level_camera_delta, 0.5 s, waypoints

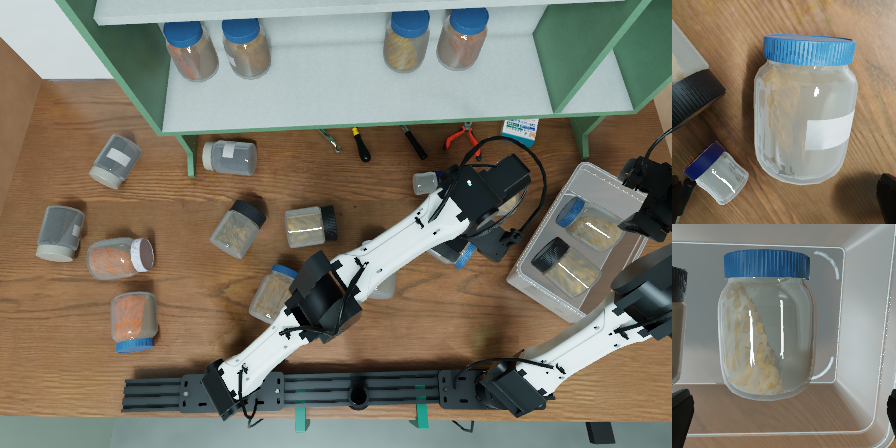R 566 761 312, -17 96 20, 58 -7 81, 92. L 219 767 278, 18 97 18, -57 25 -79, 91. Camera 916, -2 94 35, 100 2 0

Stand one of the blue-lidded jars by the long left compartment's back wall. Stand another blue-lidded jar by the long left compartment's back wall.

R491532491493500505501 L497535495497503508501
